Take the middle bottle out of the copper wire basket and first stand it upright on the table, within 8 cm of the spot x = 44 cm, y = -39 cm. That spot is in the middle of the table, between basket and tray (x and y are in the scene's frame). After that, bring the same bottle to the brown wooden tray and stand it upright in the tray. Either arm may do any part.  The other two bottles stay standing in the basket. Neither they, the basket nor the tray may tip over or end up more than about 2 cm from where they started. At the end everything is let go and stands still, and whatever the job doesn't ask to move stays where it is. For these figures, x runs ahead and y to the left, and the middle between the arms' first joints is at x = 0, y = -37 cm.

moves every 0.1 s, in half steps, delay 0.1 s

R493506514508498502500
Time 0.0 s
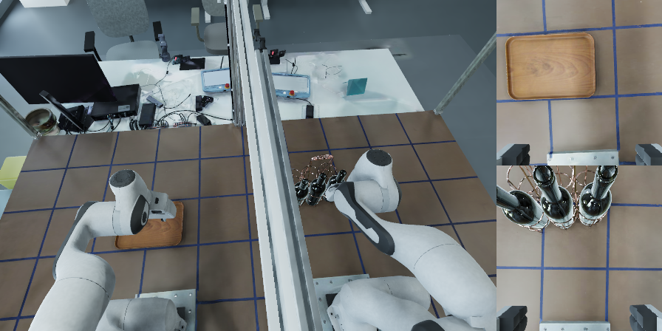C557 R592740364501600501600499509078e601654250 L408741347498600498600502503078e415655233

R483512530515496502500
R469524551522494505492
R459530566525492505492
R456532576527492504500
R456534573525492505500
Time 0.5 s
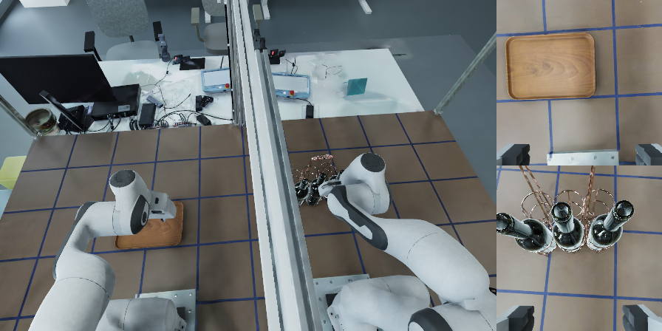C557 R585744376498598519599499514068e601652256 L408741347498600498600502503078e415655233

R466524558522494505500
R476516541519494504500
R490504518511496502500
R497504502
hold
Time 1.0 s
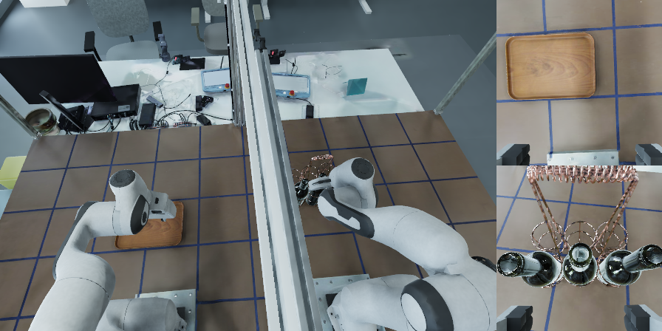C557 R579748387494594534598500519069e599649268 L408741347498600498600502503078e415655233

hold
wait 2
R496508517
R494518532
R491538556500500500494
R491550568500500500494
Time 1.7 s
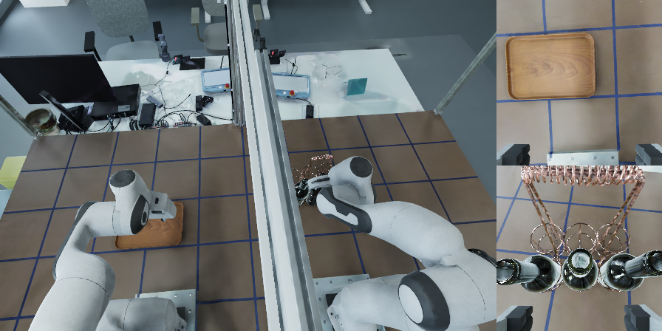C557 R578751391493594534598500519067e599649273 L408741347498600498600502503078e415655233

R492552558500500500490
R495548544500500500494
R496532524500500500488
R497522514
R499510506500500500460
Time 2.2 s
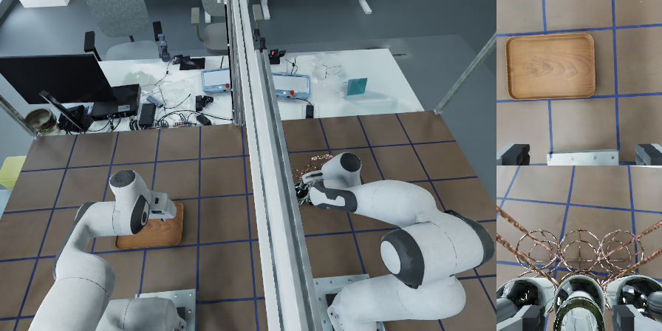C557 R576762402493594534598500519045e596649293 L408741347498600498600502503078e415655233

R499504503500500500460
R500502500500500500470
R500502500500500500471
R500502500500500500471
hold
R500482500
R500460500
R500418500
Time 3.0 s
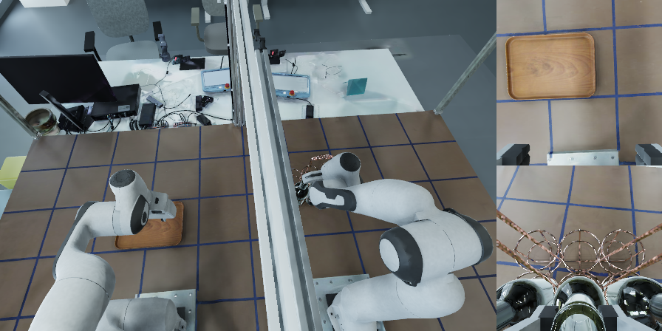C557 R576761402493594534598500519029e596649291 L408741347498600498600502503078e415655233

R500392500
R501382497
R502386499
R502406499
R502424499
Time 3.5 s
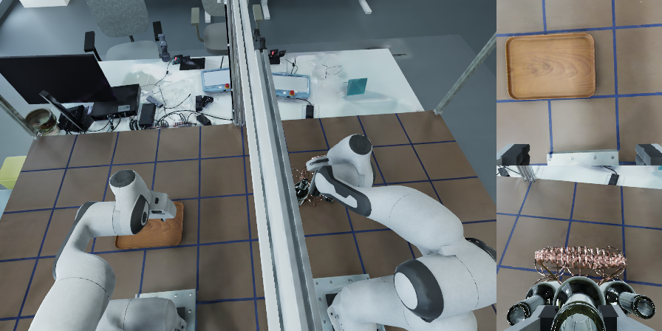C557 R576733402493594534598500520029e598648276 L408741347498600498600502503078e415655233

R502464499
R503486501
hold
R501496502
R501494502
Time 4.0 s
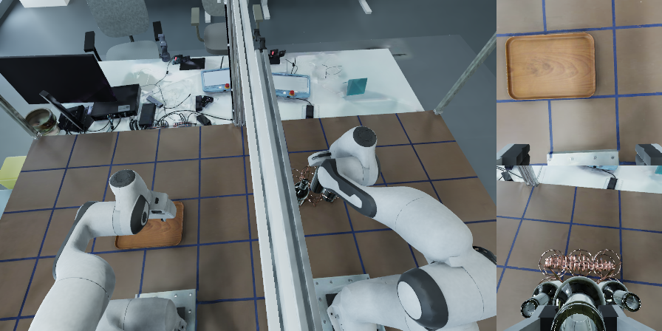C557 R576729402493594533598501520029e599648273 L408741347498600498600502503078e415655233

R501494502
R501496502
hold
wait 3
R503498479
R508498457
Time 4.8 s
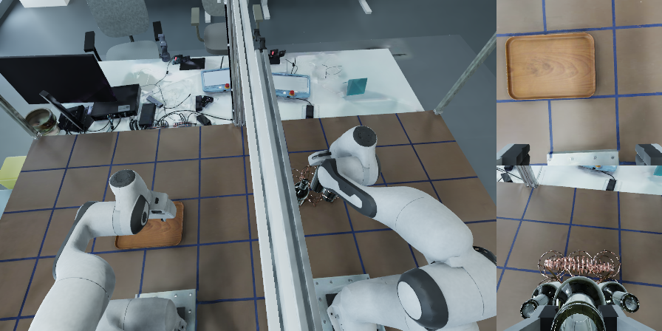C557 R576728401493594534598500519029e600650268 L408741347498600498600502503078e415655233

R511496417500498500490
R512496393500494500490
R491498394500490500490
R472498408501488502490
R442502442501486502490
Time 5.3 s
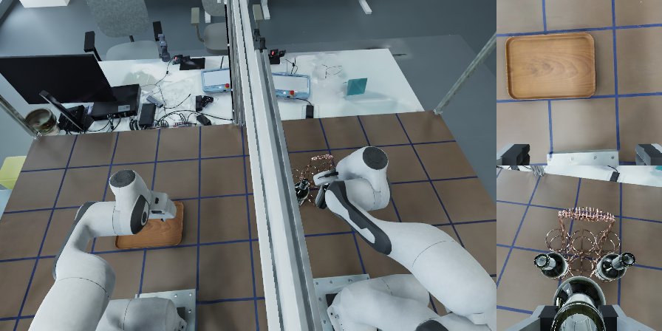C557 R577727379493594533597499524029e603654250 L408741347498600498600502503078e415655233

R425504460499484503490
R395512484498484501490
R378518495498484501490
R368526513501484502490
R373532520499482503490
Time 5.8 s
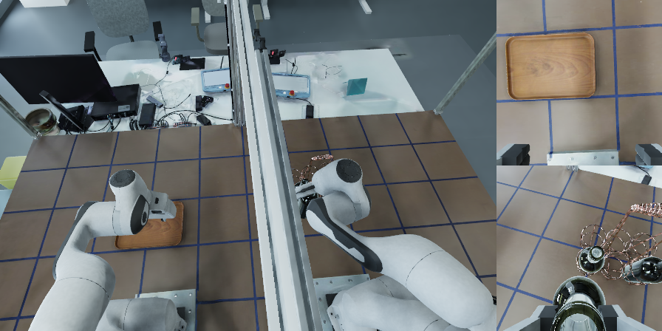C557 R549730372487594532592499540029e603654253 L408741347498600498600502503078e415655233

R378538528498482501490
R377540531498484501490
R378540535501486502490
R382542535501486502490
R393550533500486500490
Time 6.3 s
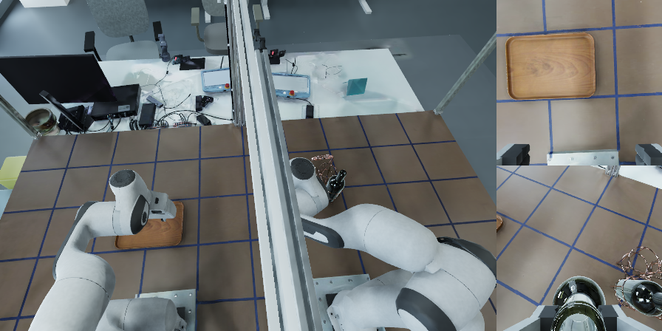C557 R517741379482594529584500554029e592649278 L408741347498600498600502503078e415655233

R402556532500488500490
R431572525500492500490
R454582517501496502490
R482574509
R493554504
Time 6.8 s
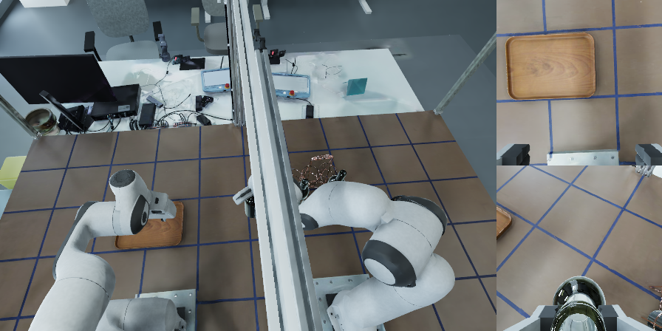C557 R501758384480594527580500560029e583652300 L408741347498600498600502503078e415655233

R498530501
R497522499
R497514499
R500508500
hold
